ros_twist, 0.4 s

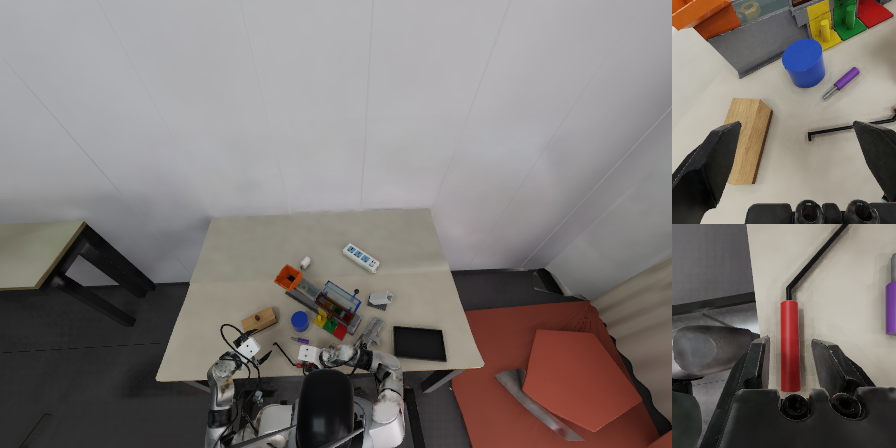R 187 101 24, -1 64 -77, 100 -7 -7, 30. L 232 250 132, 69 -44 -57, -69 -64 -34, 82. Camera -47 -39 1093, 65 4 -76, 3 -100 -3

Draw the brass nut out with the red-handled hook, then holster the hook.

right_twist: {linear: {x: 0.000, y: 0.001, z: -0.001}, angular: {x: 0.00, y: 0.00, z: 0.00}}
right_gripper: {position: 0.029}
left_twist: {linear: {x: 0.000, y: 0.000, z: 0.000}, angular: {x: 0.00, y: 0.00, z: 0.00}}
left_gripper: {position: 0.082}
